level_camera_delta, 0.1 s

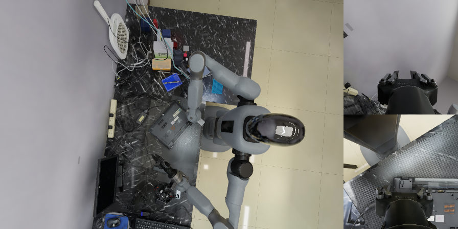R 169 1383 52, 6 99 -8, -66 -3 -75, 77. L -110 1037 -184, -62 -35 70, 66 -72 22, 35. Camera 1419, 0 100 7, 100 0 0

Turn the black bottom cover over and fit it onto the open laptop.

R493476500500500500501 L500500500500500500501
